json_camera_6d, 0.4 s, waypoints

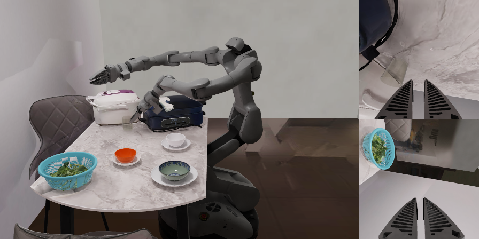R -474 -211 1743, -62 38 -68, 6 -85 -53, 16. L -301 3 2040, -64 64 43, -8 49 -87, 28. Camera 810, 0 -94 -34
{"right": {"position": [-0.474, -0.211, 1.743], "rotation": [0.780, 0.367, -0.508, 0.057, -0.849, -0.525], "gripper": 0.016}, "left": {"position": [-0.301, 0.003, 2.040], "rotation": [0.763, 0.590, 0.262, -0.083, 0.492, -0.866], "gripper": 0.028}}

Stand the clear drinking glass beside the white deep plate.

{"right": {"position": [-0.474, -0.211, 1.743], "rotation": [0.780, 0.366, -0.507, 0.056, -0.848, -0.527], "gripper": 0.016}, "left": {"position": [-0.328, -0.025, 2.093], "rotation": [0.745, 0.664, 0.055, -0.258, 0.364, -0.895], "gripper": 0.030}}
